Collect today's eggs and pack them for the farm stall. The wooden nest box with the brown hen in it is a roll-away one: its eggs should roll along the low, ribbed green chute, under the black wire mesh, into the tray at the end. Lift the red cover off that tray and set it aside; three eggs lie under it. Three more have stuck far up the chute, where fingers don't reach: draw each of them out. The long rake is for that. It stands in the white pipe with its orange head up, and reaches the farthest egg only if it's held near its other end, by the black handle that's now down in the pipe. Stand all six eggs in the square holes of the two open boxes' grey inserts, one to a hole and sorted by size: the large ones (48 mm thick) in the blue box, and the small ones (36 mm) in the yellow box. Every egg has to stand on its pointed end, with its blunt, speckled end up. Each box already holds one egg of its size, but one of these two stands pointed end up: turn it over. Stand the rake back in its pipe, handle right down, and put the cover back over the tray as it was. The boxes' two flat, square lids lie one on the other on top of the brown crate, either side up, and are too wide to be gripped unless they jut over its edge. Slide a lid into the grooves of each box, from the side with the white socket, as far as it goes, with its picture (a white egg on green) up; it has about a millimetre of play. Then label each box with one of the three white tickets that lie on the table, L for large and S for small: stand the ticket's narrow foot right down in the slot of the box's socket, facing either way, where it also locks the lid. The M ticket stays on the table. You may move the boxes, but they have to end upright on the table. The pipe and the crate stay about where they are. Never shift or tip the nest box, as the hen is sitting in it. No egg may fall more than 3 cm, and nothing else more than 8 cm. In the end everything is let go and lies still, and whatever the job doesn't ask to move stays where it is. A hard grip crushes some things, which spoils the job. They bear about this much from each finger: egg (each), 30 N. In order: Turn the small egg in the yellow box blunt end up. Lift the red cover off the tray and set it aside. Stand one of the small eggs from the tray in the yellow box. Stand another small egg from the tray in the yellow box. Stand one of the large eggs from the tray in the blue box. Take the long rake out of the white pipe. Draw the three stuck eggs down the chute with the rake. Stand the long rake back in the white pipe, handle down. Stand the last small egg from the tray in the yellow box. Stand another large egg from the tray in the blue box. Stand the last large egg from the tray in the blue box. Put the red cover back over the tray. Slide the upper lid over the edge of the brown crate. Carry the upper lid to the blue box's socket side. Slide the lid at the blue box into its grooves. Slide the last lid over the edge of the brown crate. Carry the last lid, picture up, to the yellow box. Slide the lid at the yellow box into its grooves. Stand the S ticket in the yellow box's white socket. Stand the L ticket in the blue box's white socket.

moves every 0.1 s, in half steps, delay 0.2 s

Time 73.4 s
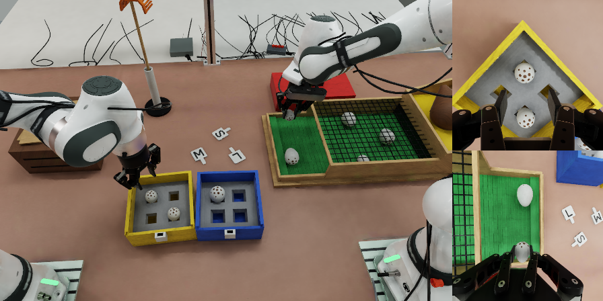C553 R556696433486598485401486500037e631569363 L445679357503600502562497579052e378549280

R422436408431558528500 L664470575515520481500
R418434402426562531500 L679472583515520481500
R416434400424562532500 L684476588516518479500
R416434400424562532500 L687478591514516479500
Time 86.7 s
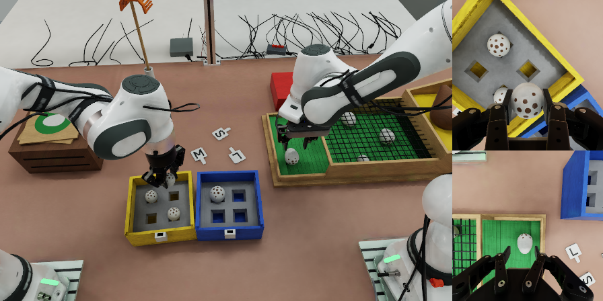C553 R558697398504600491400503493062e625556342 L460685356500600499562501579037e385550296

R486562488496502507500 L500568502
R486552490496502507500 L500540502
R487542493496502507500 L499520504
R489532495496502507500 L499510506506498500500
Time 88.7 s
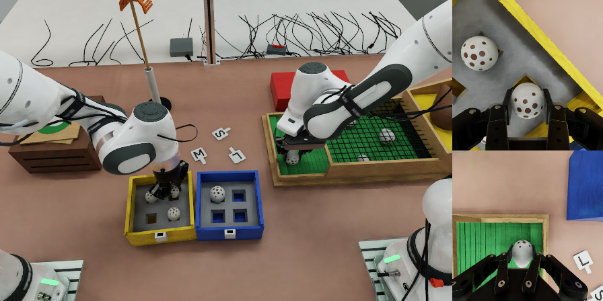C553 R557708396501599489400500494049e626561352 L460701357500600499561501579037e390554311

R504418501 L497504495502500500507
R512414503 L499502498502500500507
R520418503504496493500 L500498498
R523440500504496491500
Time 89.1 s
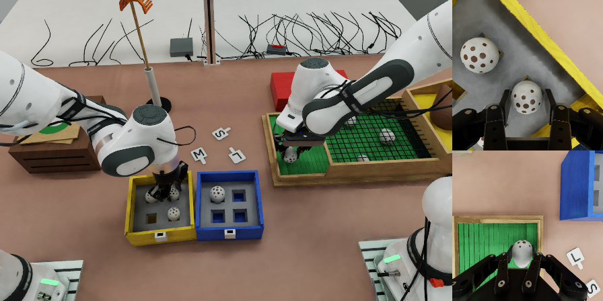C553 R554702396497599488400496496049e627559349 L459702357500600500561500579044e390554311

R524458496502496492500
R522472493501498494500 L500494500
R520480493 L500492502
R520484493 L500480502
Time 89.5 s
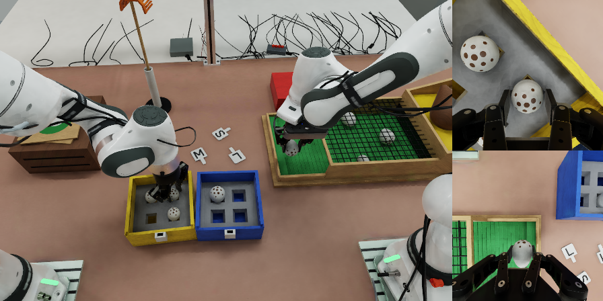C553 R555697397498599490400498495049e626556343 L460702357500600500561500579044e390554311

R521484491 L500468502
R518484494 L500440502
R515486498501498494500 L498414500
R510490501 L497390497
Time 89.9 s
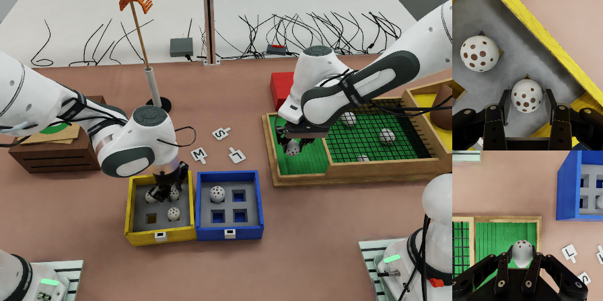C553 R556696396499599488400498494049e625555341 L460700357501600500560500580044e389553308

R504494501 L497376497
L495392495
L496412493
R496504501 L497446489
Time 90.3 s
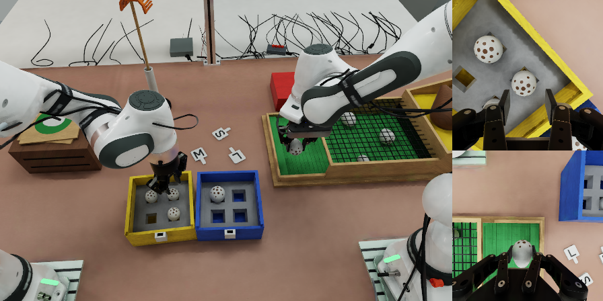C553 R558694396502599490400501494049e624554338 L460688358500600501560499580044e386550300

R496504501 L500470485494504499500
R496504501 L502486486492504498500
R496504501 L502490486492504500500
R496504501 L502490486494504500500
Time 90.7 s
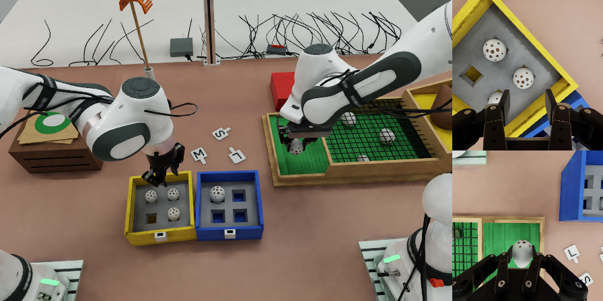C553 R558694396502599490400501494049e624554338 L459682358500600503560498580044e384549293

R496504501 L503490488494504499500
R496504501 L504490491
R496502501 L503490497
R494502500 L500490500
